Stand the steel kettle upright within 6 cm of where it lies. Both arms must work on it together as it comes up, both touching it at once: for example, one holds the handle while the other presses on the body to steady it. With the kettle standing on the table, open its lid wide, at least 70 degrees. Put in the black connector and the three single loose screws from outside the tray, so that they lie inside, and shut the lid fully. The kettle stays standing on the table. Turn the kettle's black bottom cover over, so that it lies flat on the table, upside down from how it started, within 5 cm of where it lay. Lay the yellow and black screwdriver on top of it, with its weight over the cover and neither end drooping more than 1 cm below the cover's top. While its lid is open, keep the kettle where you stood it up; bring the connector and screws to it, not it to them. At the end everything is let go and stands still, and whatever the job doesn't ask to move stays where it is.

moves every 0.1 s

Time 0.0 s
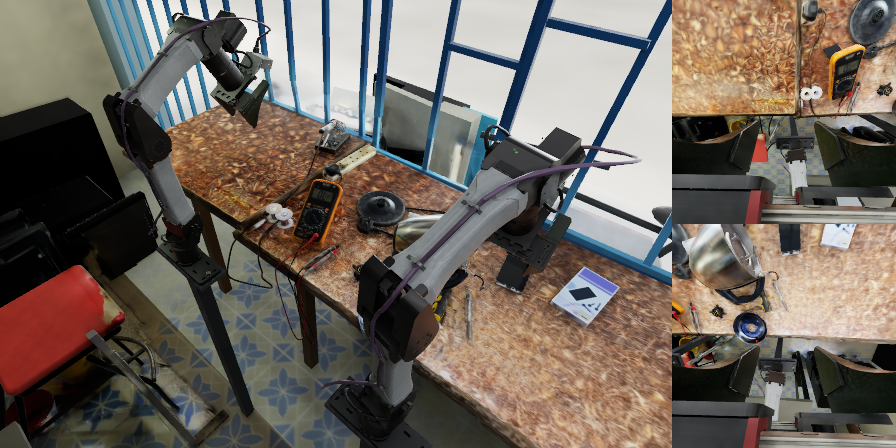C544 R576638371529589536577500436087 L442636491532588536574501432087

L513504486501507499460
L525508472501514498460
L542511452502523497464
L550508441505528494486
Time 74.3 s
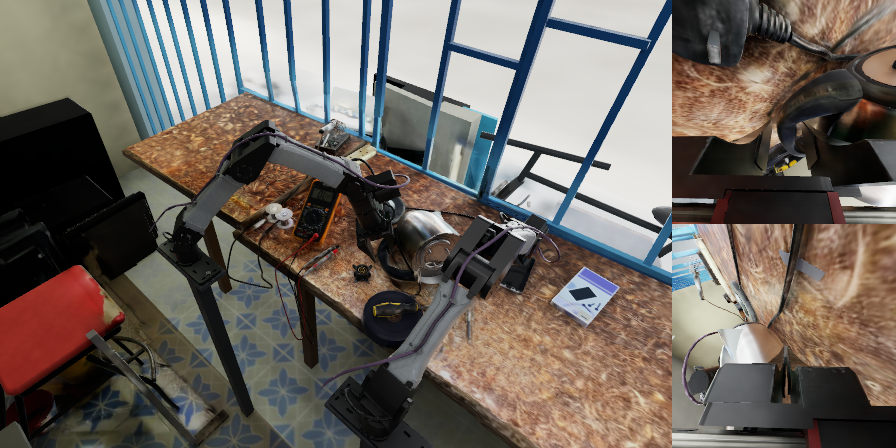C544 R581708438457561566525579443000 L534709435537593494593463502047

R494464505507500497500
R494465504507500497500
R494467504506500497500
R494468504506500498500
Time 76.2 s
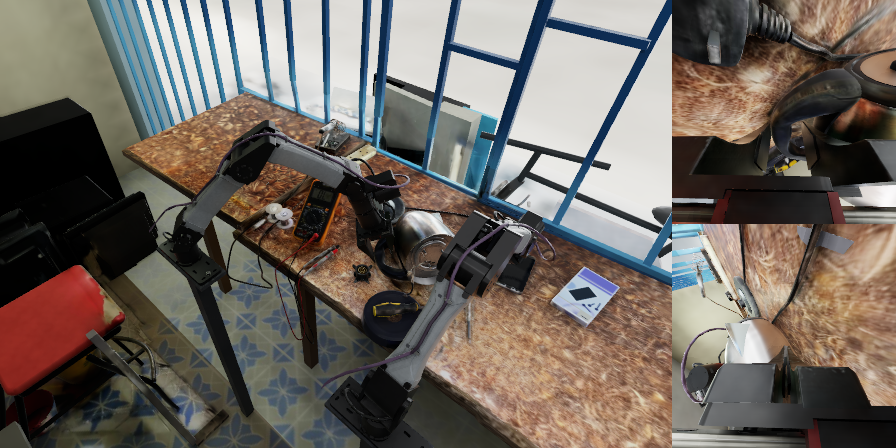C544 R578705438460561568527579445000 L534709435537593494593463502047

R496477503504499500500
R496477503504499500500
R496477503504499500500
R496477503504499500500
R496479503503499500500
R500500500500500500500
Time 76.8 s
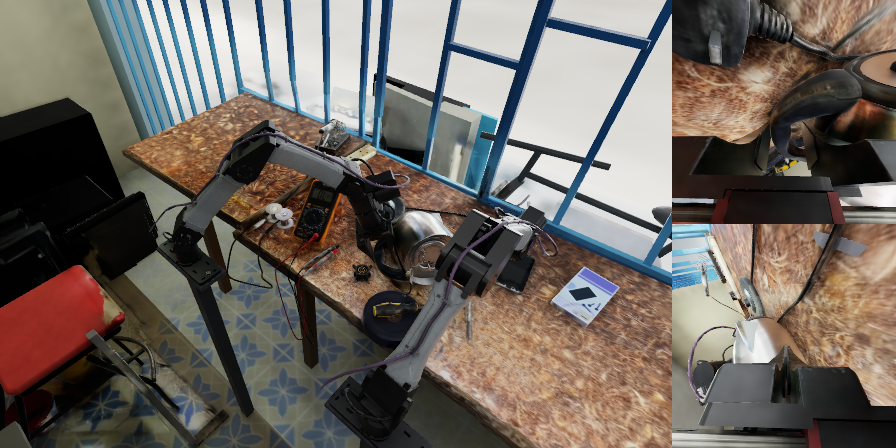C544 R579701438461560570529580447000 L534710435536593494593464502047

R500500500500500500500
R499502500
R499503499
R499503499 L501499500500500500460
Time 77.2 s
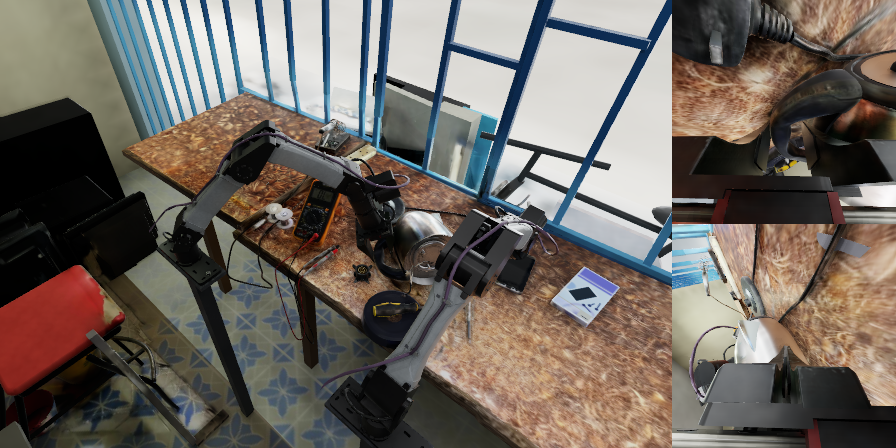C544 R579701438461560570529580447000 L533710434535593494594465502039

R499503499 L501499500500500500460
R498503499 L507496500500500497469
R498503499 L508495501500500497470
R498503499 L508495501500500497470
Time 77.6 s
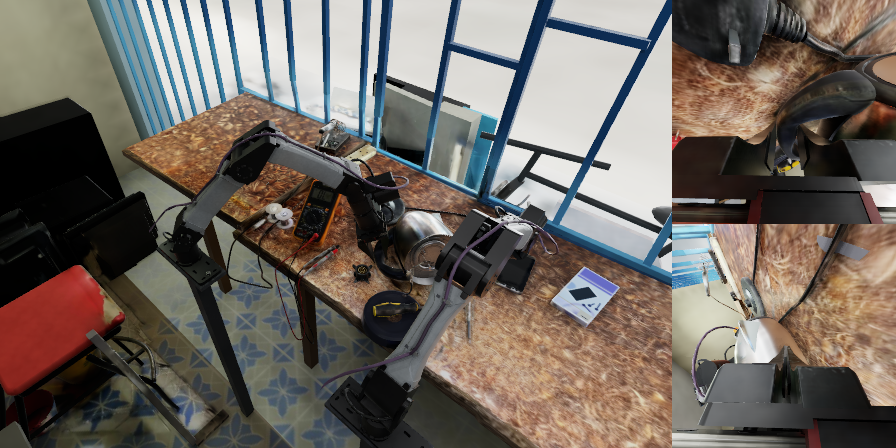C544 R579700438462560570529580448000 L532711434534594494594466502030

R498503499 L508495500500500497470
R498503499 L508495500500500497490
R498503499 L508495501500500497490
R490502497498498504500 L519485505500498491490
R482501496498497507500 L530476509501497486490
R481486495497497508500 L542439511502496477490
R479472495497497509500 L553402511503497469490
R481463494497497509500 L554388511506499467490
R483454495499498509500 L556374512508500465490
R484462493500499508500 L556390516514501468490
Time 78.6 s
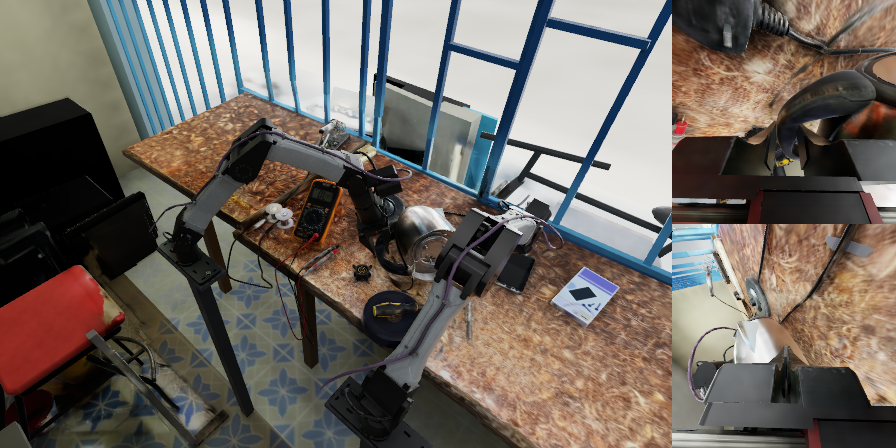C544 R580694438463560570529580447000 L533704435533594496594467500030

R484477490499499509500 L554411520518501472490
R483487484497500512500 L552416525524503474490
R482492479495500514500 L550418527527505476490
R483489477495500513500 L552415529530508475490
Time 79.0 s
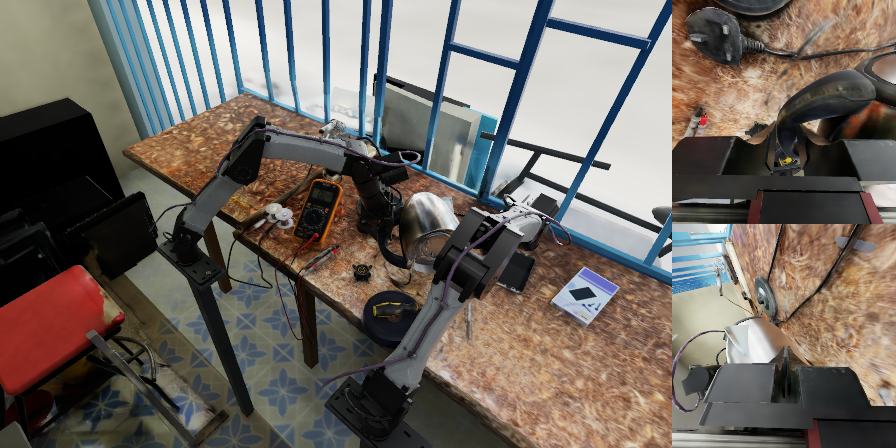C544 R581688436464559572527581447000 L534694440533594511594469484030

R486484477497499511500 L554415531532509474490
R485482478498499510500 L558412532534509470490
R484482477499498509500 L562409533535509467490
R483484476500498509500 L559402530535509465490
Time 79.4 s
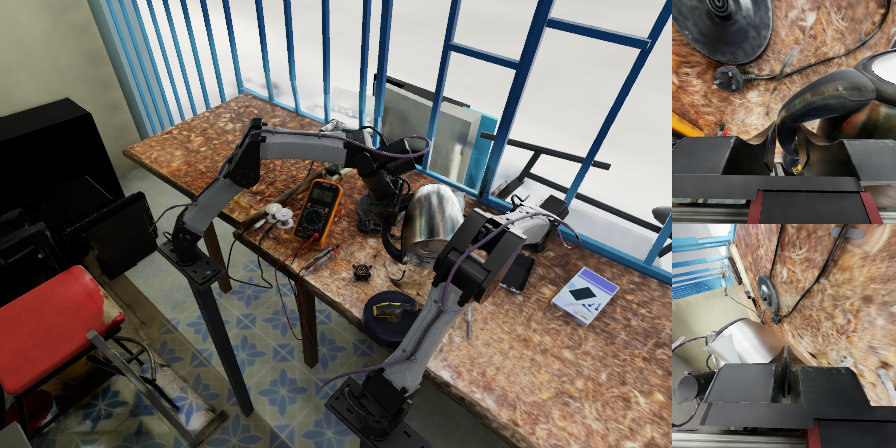C544 R582684431464559573523581446000 L538685445539587530587475458030

R484485476501498508500 L556394529535508462490
R485485477502499507500 L556390527535508458490
R485483479503499506500 L554385525535508455490
R485483481505499504500 L551381523535508452490
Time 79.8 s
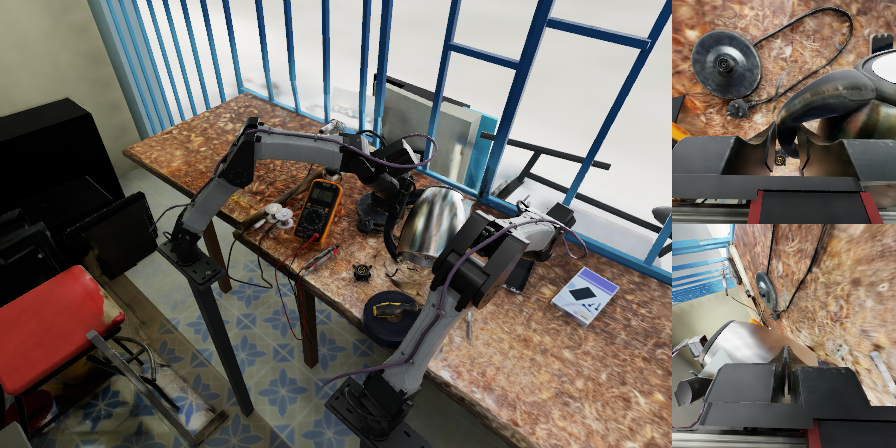C544 R582683424466559573521581445000 L543680448552574543574486434030

R488484482506499503500 L550377520534508449490
R488488482506499503500 L548376516533509446490
R488491482506499503500 L545374513532510444490
R487494482505499503500 L541373509531512442490
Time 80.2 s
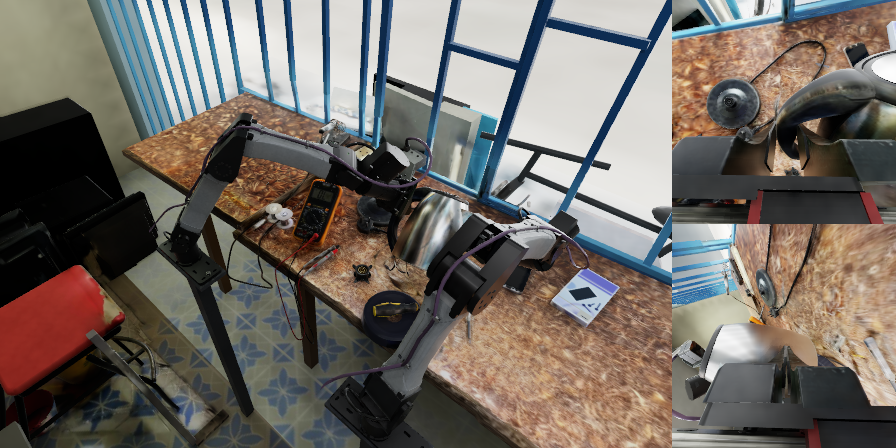C544 R581682418469558575519581445000 L548676449570554546557496418030

R485496482505499503500 L537370505532514439490
R484498483505499502500 L534381508533515438490
R483500483505499502500 L531392512534517438490
R484501484505500502500 L524394512534518437490
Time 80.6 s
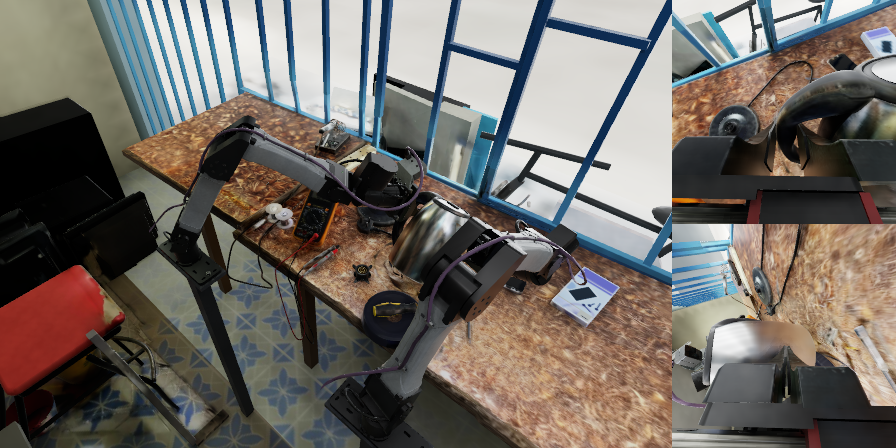C544 R579684412472558577519582445000 L553676448583536542543506410030

R484502486504500502500 L518394513534518436490
R484501489504500503500 L514394515532517437490
R486501491503500503500 L511395518529516439490
R489501492502500504500 L508398520525513442490
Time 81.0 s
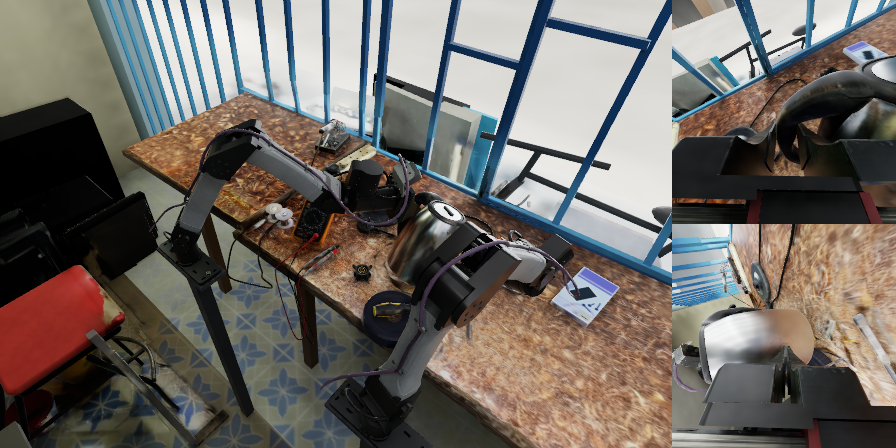C544 R575685408472556578518583447000 L556673450592516535533515407030

R495502494501501502500 L506403516521512446490
R502503493499502501500 L503413511517510452490
R506503490498502501500 L501421507512507459490
R511503489 L500426502507505464490
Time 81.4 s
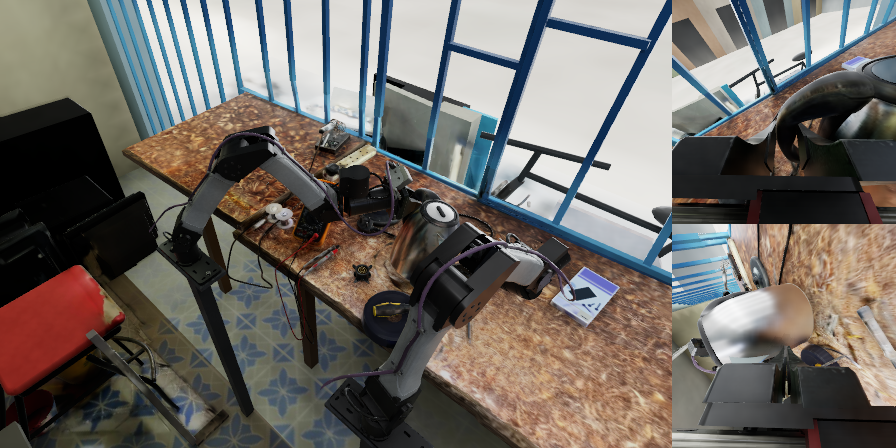C544 R573686407470556578515583446000 L557674455596498529529523407030

R513504489 L500427500503504466490
R516505488499501500500 L501434500502504468490
R517506489 L501442501501503471490
R517506490 L501456502501502477490
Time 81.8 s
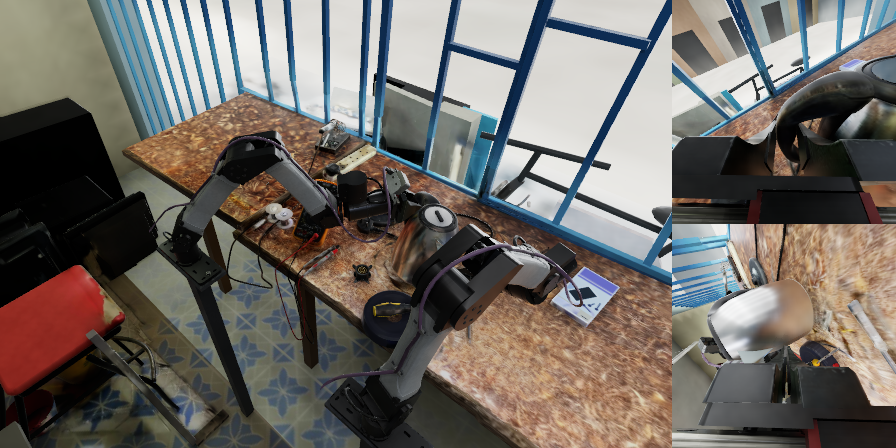C544 R575685404471556578514583445000 L557677454596494527528524407030

R516507491 L501465503501501482490
R514509492 L502473504501501485490
R513509492 L502484504501501490490
R512510493 L501497504502501494490
